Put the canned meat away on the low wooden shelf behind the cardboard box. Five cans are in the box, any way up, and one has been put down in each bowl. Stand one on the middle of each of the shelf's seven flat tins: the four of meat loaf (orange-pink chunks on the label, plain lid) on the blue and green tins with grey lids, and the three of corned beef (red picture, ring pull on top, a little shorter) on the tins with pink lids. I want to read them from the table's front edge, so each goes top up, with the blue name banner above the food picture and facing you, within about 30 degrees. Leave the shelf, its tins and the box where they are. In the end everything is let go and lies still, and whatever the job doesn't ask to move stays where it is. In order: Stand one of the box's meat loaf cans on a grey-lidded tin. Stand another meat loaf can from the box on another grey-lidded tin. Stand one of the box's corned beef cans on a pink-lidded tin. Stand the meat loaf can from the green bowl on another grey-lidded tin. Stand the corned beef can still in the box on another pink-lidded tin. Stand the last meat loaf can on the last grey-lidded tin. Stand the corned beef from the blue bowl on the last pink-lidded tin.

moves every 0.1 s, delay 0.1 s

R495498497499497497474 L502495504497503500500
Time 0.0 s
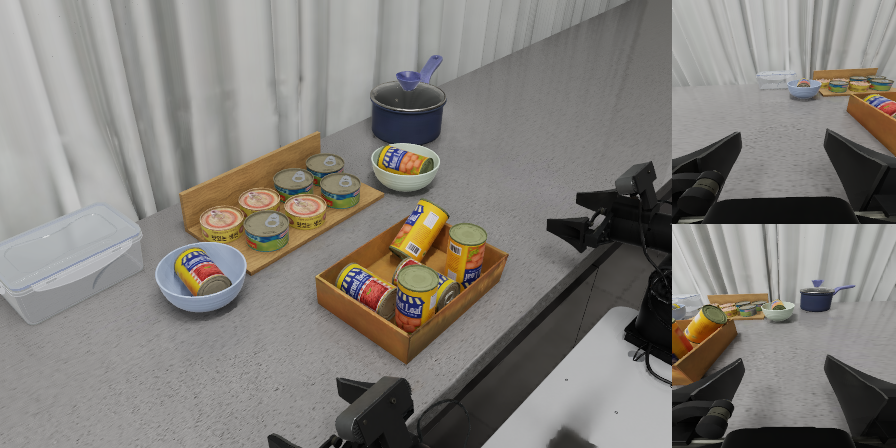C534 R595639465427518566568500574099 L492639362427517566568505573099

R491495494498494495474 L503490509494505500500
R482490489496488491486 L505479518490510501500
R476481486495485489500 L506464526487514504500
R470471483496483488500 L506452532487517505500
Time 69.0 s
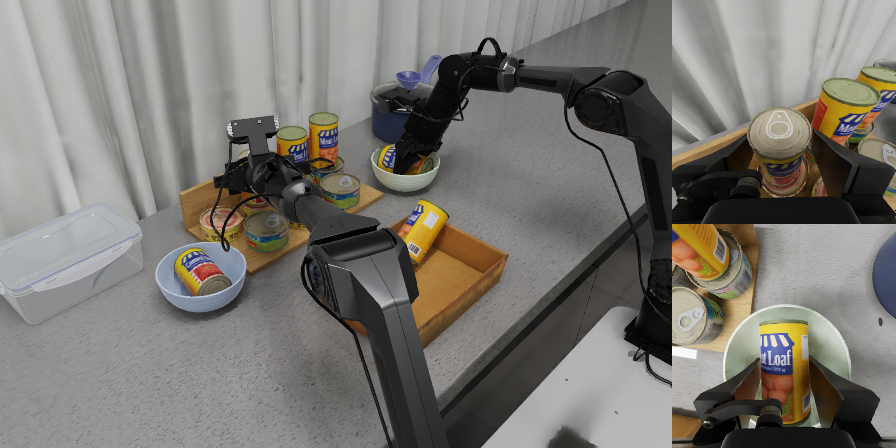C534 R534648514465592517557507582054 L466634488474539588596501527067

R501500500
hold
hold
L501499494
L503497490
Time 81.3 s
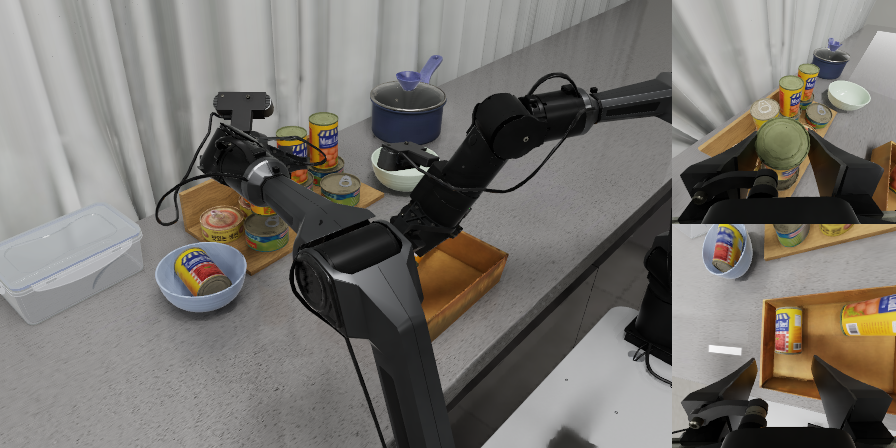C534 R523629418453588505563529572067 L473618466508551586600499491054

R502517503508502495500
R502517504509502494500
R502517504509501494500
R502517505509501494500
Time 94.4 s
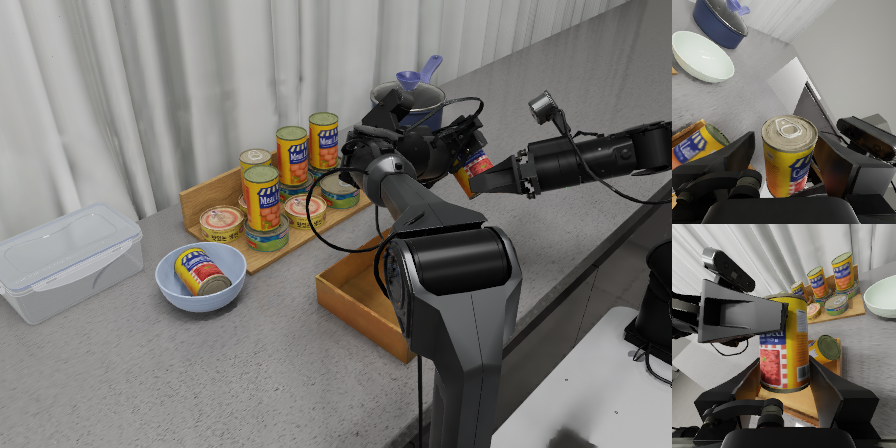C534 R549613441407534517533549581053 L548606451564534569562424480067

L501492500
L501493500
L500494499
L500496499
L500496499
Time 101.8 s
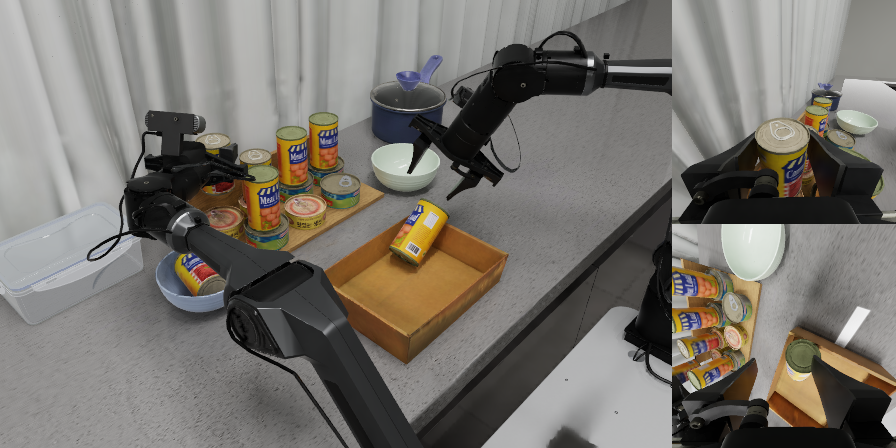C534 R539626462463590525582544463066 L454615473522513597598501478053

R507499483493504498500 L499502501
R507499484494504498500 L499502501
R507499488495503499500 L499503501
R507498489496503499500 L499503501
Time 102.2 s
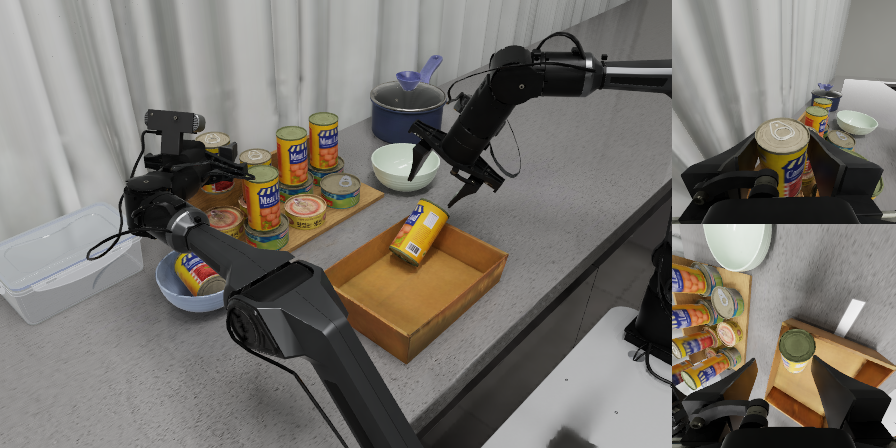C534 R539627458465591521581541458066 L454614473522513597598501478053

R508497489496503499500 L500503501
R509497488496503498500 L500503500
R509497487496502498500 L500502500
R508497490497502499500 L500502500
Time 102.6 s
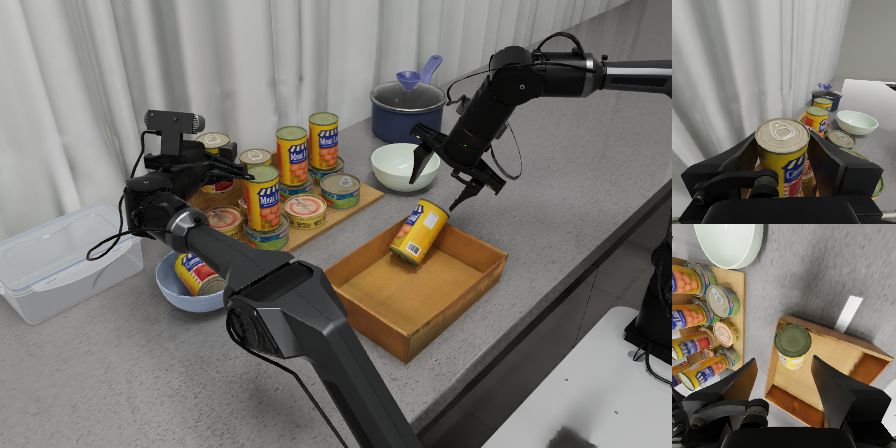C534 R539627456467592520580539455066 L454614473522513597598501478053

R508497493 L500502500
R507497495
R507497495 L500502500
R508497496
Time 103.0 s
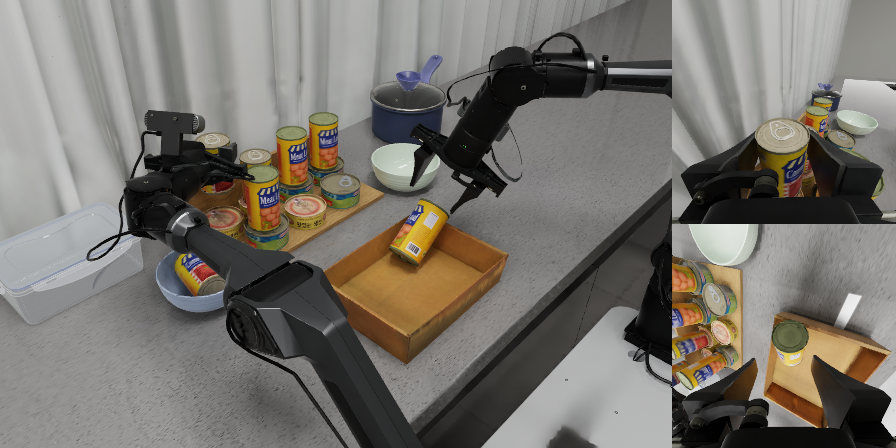C534 R539627454467592519580538454066 L454615473522513597598500478053

R508497496
R507497497
R506497497
R504498498
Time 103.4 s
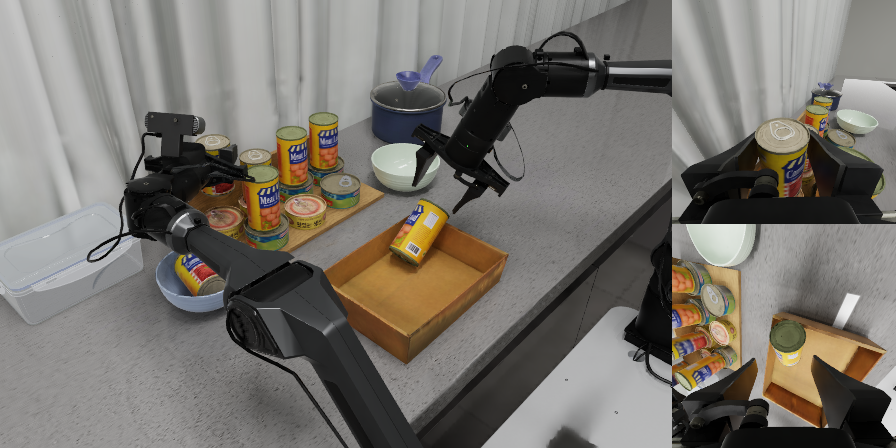C534 R540627454468593518580537453066 L454615473522513597598500478053

R502500499
hold
hold
hold
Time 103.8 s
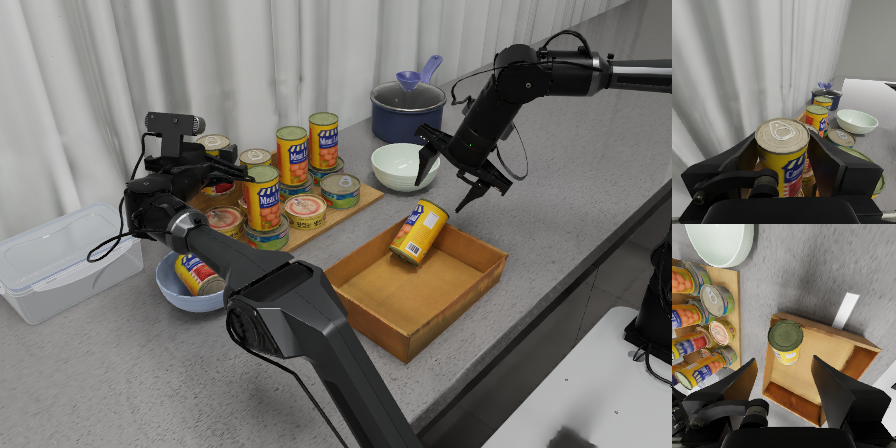C534 R541626453468593518580537453066 L454615473522513597598500478053

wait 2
R498506502501500499500 L499505500
R495512503502501498500 L500511501499500500490
R491523505502501496500 L500519501
R488529507502501496500 L500522501
R488529507502500496500 L500520501
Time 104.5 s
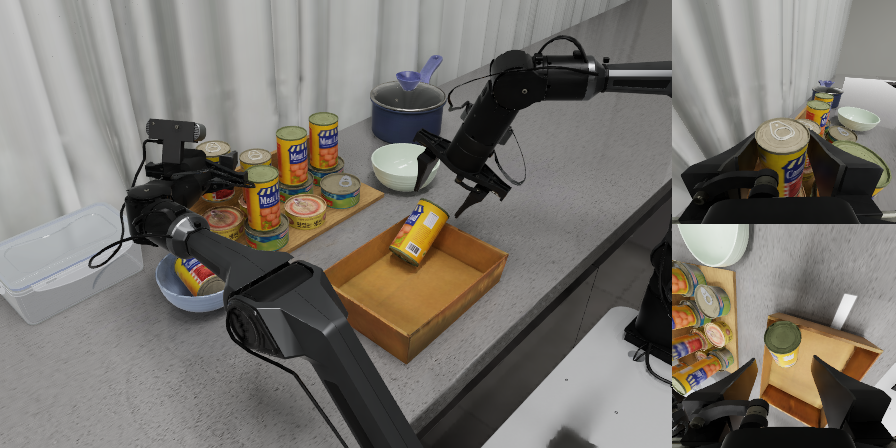C534 R541630453470594519580535452066 L453619473521514597598500478053

R490526507502500497500 L500517501
R491521507502500497500 L501515500
R492519507 L501515500
R494516506 L502514500
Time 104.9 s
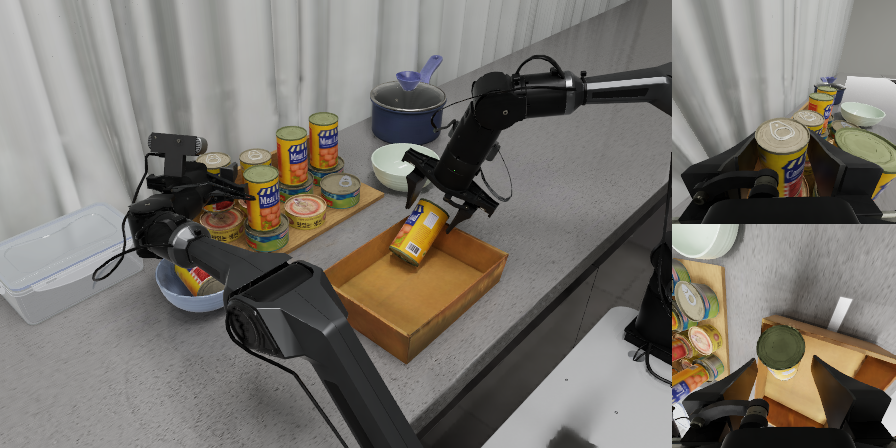C534 R538637454474595519582532452066 L453624473520514597598501479053

R495513506501500499500 L502513500
R496511506501501498500 L503513500
R496510506 L503514500
R497509506 L503512500
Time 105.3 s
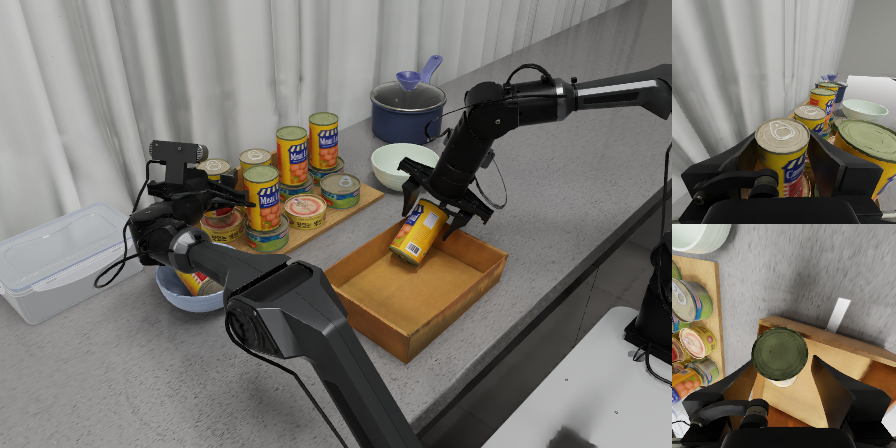C534 R538641454475595519582531452066 L453626473520514597598501480053

R497505506 L503512500
R498504506 L504511500499503499490
R498504506 L504509500499503499490
R498504506 L505507500499503499490
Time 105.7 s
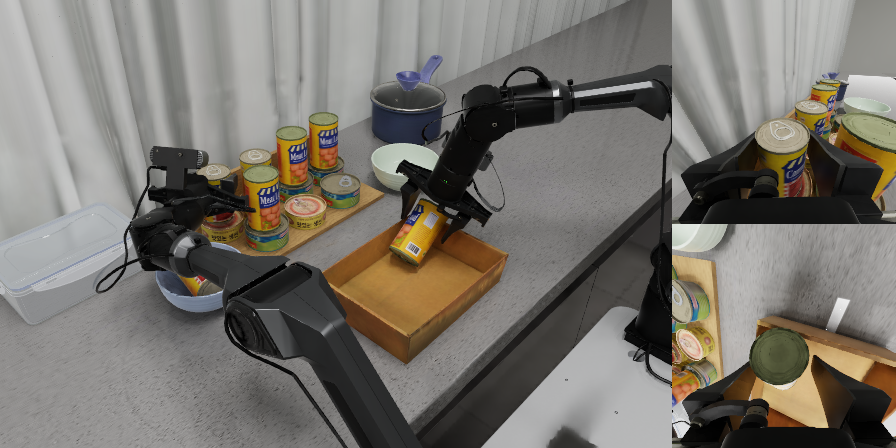C534 R537642454476595519582530452066 L452629473519514597598501480053

R499504506 L505505500499503499490
R499503505 L505505500
R499501503 L505504499
L505504499
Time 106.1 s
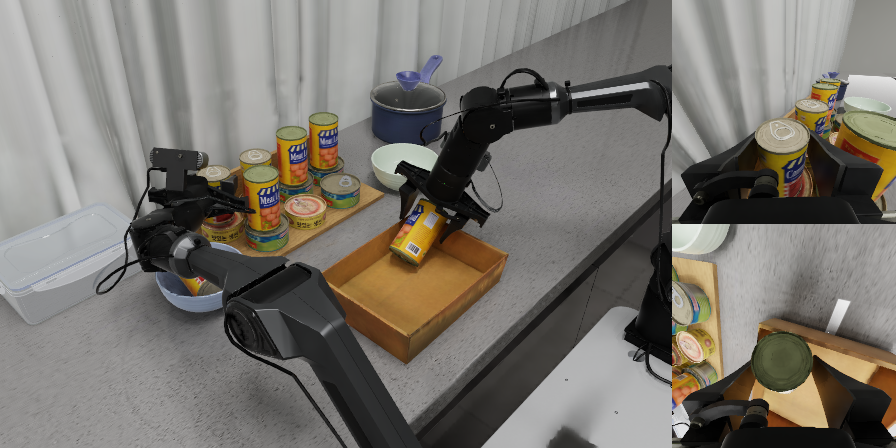C534 R537642455476595520582531452066 L452629473519514597598501480053

L505504500
L505504500
L504504499
L503504499
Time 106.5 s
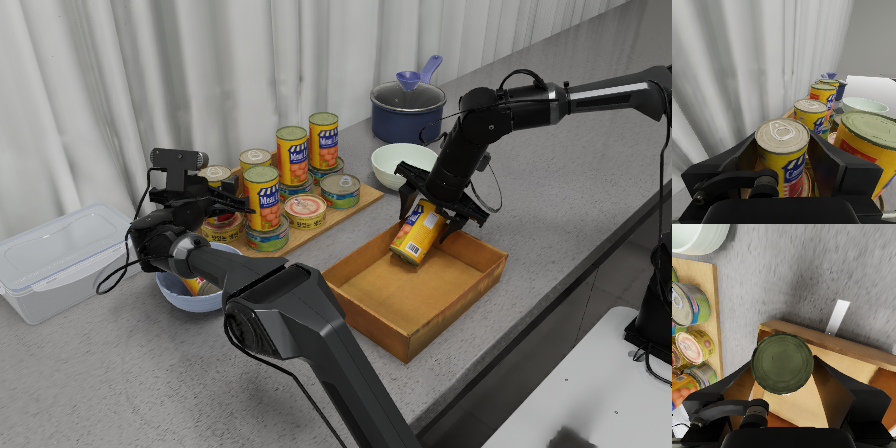C534 R537643456476595520582531452066 L453629473521514597598500479053

L502503500
L501503500
L500503500
L500503500
L500502500
L500502500
L500502500
L499502500
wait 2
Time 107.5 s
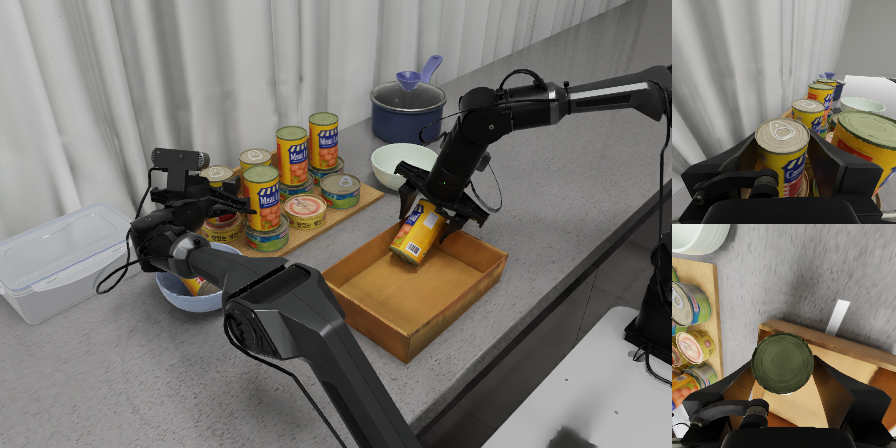C534 R537643456476595520582531452066 L454629473522514597598500478053

hold
hold
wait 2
R501500500500500500460 L500502500500500500515
R501500500500500500460 L500501500500500500515
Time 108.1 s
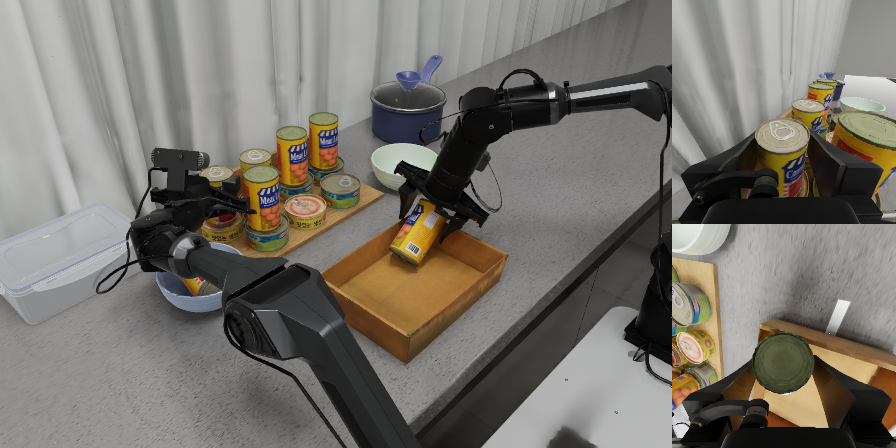C534 R537642456476595520582531452060 L454629473522514597598500478054

R501501500500500500460 L500501500500500500512
R501501500500500500460
R501501500500500500460 L500496500
L500496500
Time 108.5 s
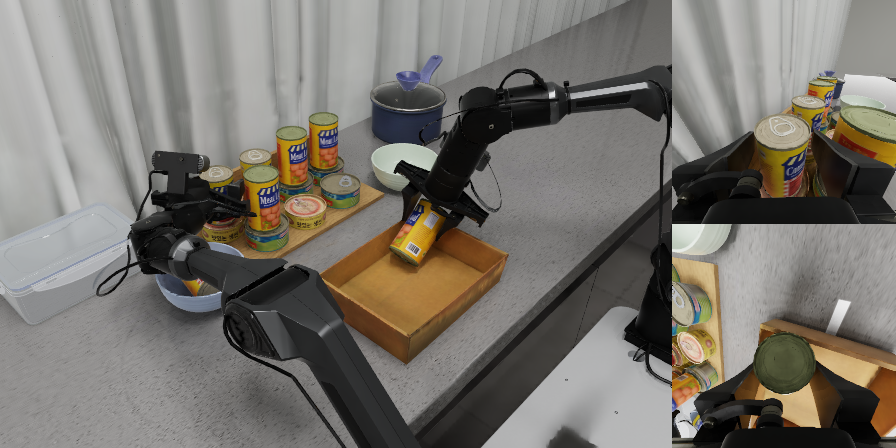C534 R537642456476595520582531452054 L454631473522515596597500477066

L500496500
L500497500
L498496493
L497496487
R501494499 L495496475500500500500
R501488497501499501490 L492495464499500500500
R502475496502495502490 L492497464492496498500
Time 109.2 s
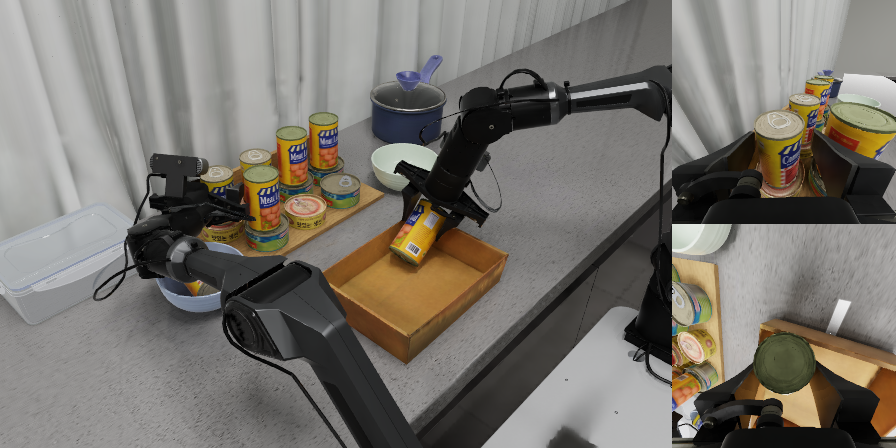C534 R537642456476595520582531452054 L453630468523516596597500477066

R503462494503490504490 L495500468486493497500
R498457497505484505490 L498504474481490496500
R492458500507479507490 L497508478479487496500
R488464503508476507490 L494511478479485496500
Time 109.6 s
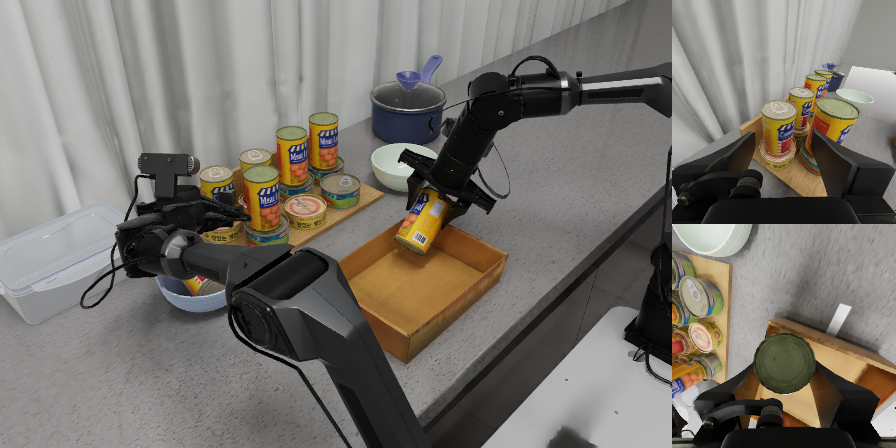C534 R537636455473594521586533462054 L452628457517528594599494484066

R487467506509476507490 L492512477479483497500
R484467508510476508490 L492512477479483498500
R481465509511476509490 L491511476480482498500
R479464510511476510490 L490511475480481499500
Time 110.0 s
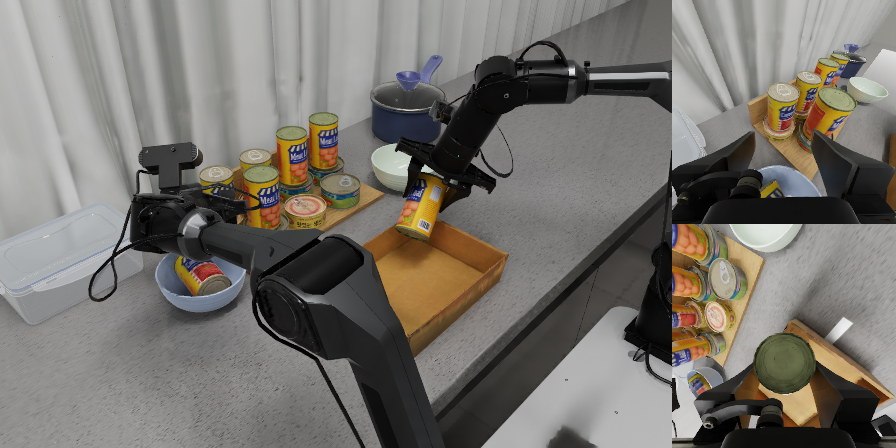C534 R535630458466592520592536488054 L453628449505548587599489500066

R477464510511476511490 L489511475480480500500
R476465512512476511490 L489512474480480500500
R474465513512476511490 L490512473481480501500
R472467515512477511490 L493513473481480501500
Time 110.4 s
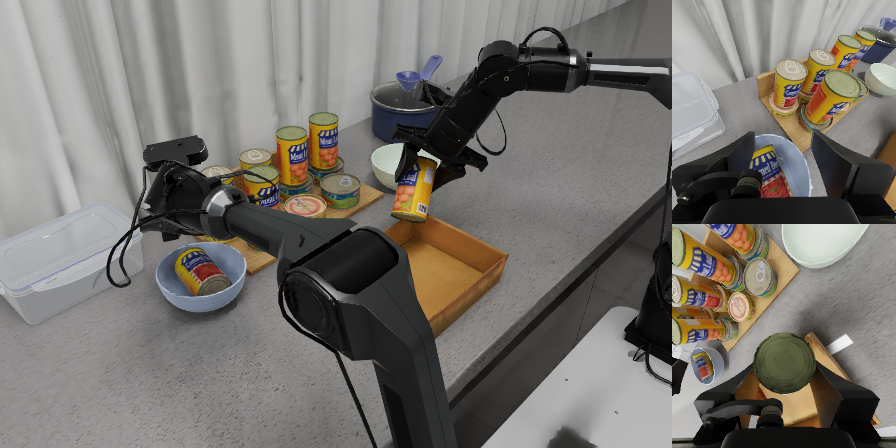C534 R531624463458588519590540515054 L454629440494567574597488519066

R470469516513477511490 L496514472481481501500
R469471518513477512490 L497515472480481502500
R468471519513477512490 L497515472480482503500
R468470520513477513490 L496516473480482503500
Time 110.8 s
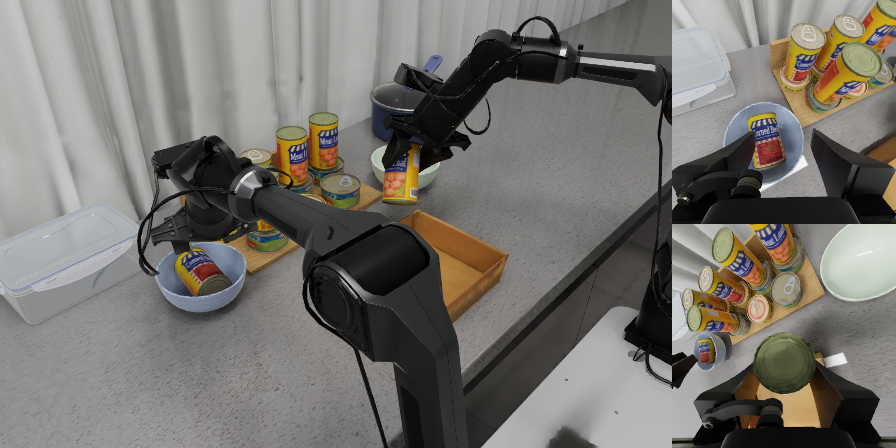C534 R525621469450585517582540542054 L458630430485582556592491538066

R468470520514477513490 L496516473480483504500
R468469519514478514490 L493515477483486505500
R469469517514478514490 L490511482486488506500
R470468516514478515490 L486508491492493507500
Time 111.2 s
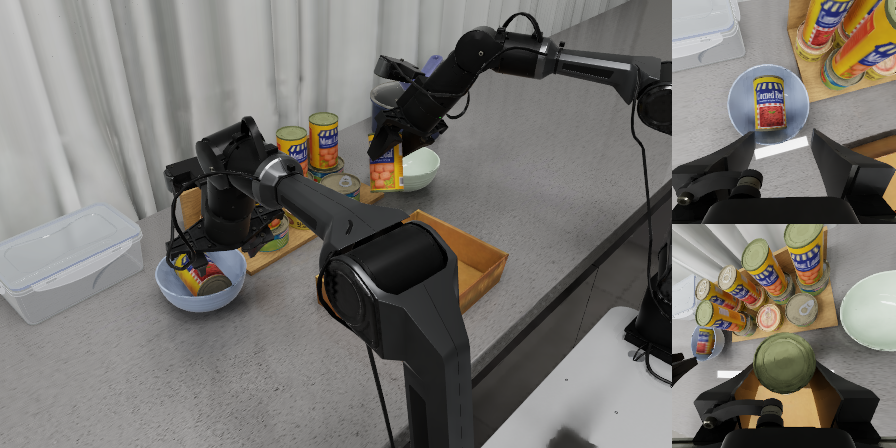C534 R519621477444582513567536565054 L462634421481592534585498553066

R471468516514478515490 L483506497495496508500
R472467515514478515490 L481504502498498509500
R472467514514479515490 L481505502498499509500
R474466512513479516490 L481505503499499508500
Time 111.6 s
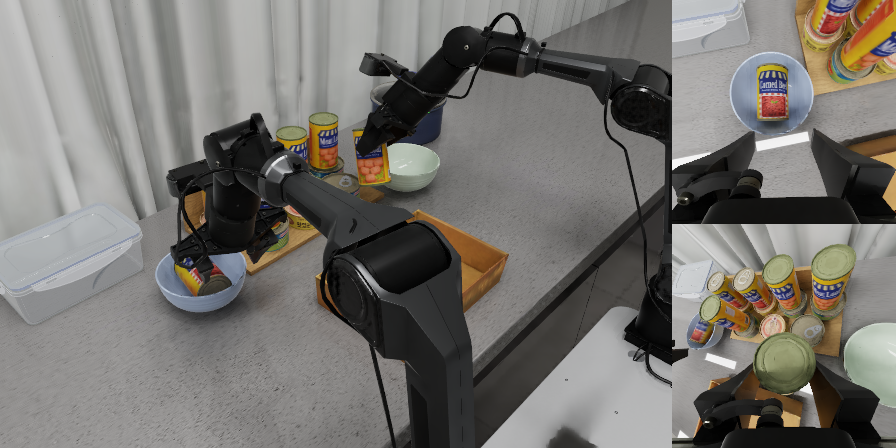C534 R513621483438578507546529584054 L463634419481594530583499556066

R476467510513478515490 L481505503498499508500
R478467509512478515490 L482505503499499507500
R479467507512478515490 L486504503499499506500
R480466505511478516490 L491502503500500504500
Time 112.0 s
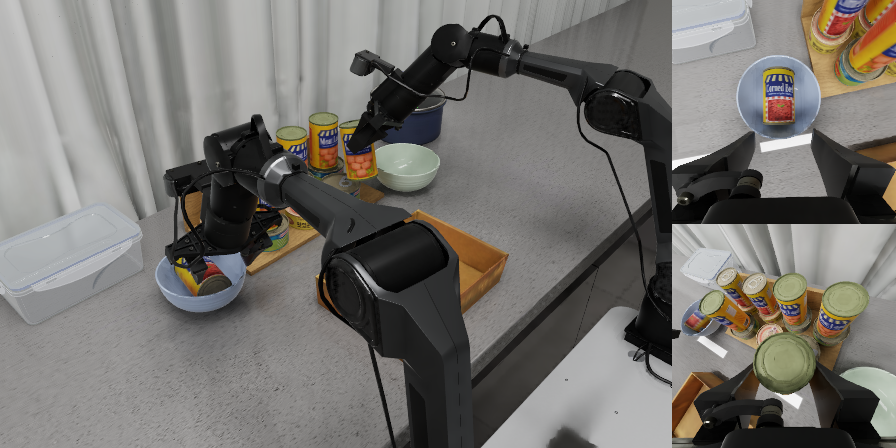C534 R508622490433574501522519596054 L460635419476593528582504556066

R482466502510480516490 L496500501
R485464498507484515490 L498500501
R487463496506486515490
R487462494506487515490
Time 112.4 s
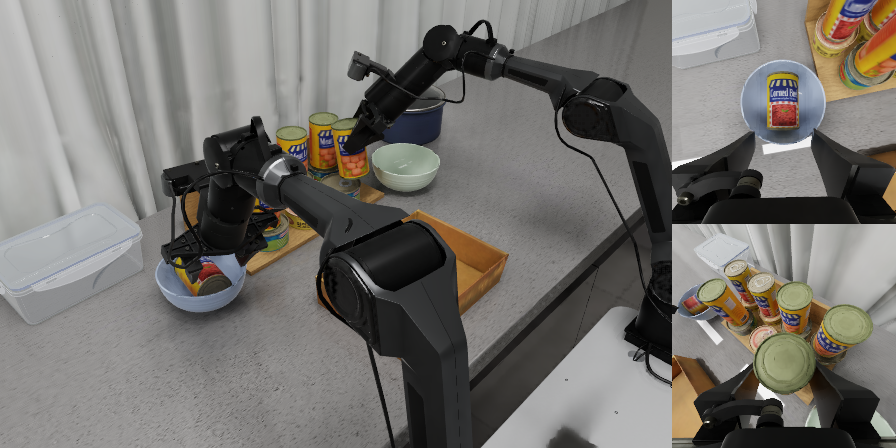C534 R505624494430571493501510599054 L459635419474592528582506557066

R487461495506486516490
R488461493504489515490
R489461492504489515490
R489460492504488515490
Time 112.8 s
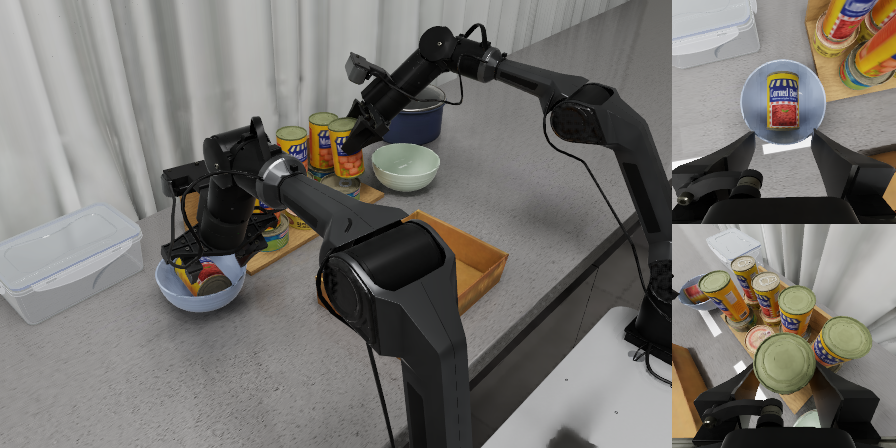C534 R503625496429569489488504599054 L459636419474592528582506557066

R490459490502491515490
R492458488500494514490
R493457487499497513490
R493457486498497513490
